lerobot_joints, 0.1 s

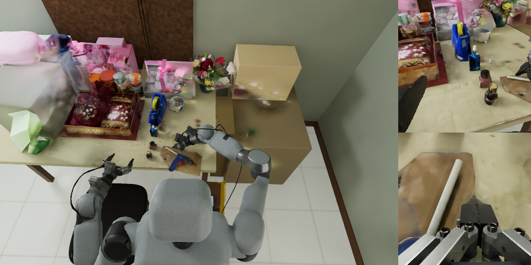R joints 15 71 -68 60 57 -22 -37, 604 112 9, 13 64 -76, 98 -20 0, 0. L joints 97 -64 -71 -133 -38 32 26, 423 335 214, 93 -25 -27, -26 -97 1, 100. Camera -150 -35 1284, 56 -1 -83, 2 -100 2
{"right_j1.pos": 14.8, "right_j2.pos": 70.9, "right_j3.pos": -68.2, "right_j4.pos": 60.3, "right_j5.pos": 57.0, "right_j6.pos": -22.3, "right_j7.pos": -36.8, "right_grip.pos": 0, "left_j1.pos": 97.3, "left_j2.pos": -64.0, "left_j3.pos": -70.8, "left_j4.pos": -133.0, "left_j5.pos": -38.5, "left_j6.pos": 32.1, "left_j7.pos": 26.4, "left_grip.pos": 100}

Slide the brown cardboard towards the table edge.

{"right_j1.pos": 15.3, "right_j2.pos": 71.1, "right_j3.pos": -69.0, "right_j4.pos": 60.5, "right_j5.pos": 56.3, "right_j6.pos": -21.8, "right_j7.pos": -38.5, "right_grip.pos": 0, "left_j1.pos": 97.3, "left_j2.pos": -64.0, "left_j3.pos": -70.8, "left_j4.pos": -133.0, "left_j5.pos": -38.5, "left_j6.pos": 32.1, "left_j7.pos": 26.4, "left_grip.pos": 100}
